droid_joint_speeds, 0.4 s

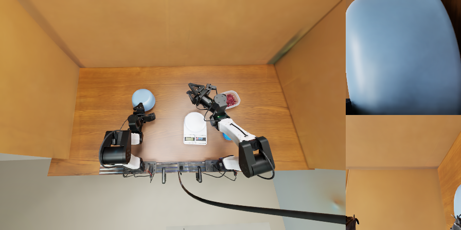R joints 14 89 41 43 -32 91, 410 -57 251, 70 72 -3, -4 -1 -100, 70. L joints 2 98 16 60 3 92, 377 250 70, 93 -3 -37, -37 1 -93, 74. Camera 36 43 898, 33 0 -95, -2 -100 -1

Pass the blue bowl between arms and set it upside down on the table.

[0.00, 0.00, 0.00, 0.00, 0.00, 0.00, 0.27, 0.01, 0.03, -0.01, 0.04, 0.02, 0.00, 0.09]
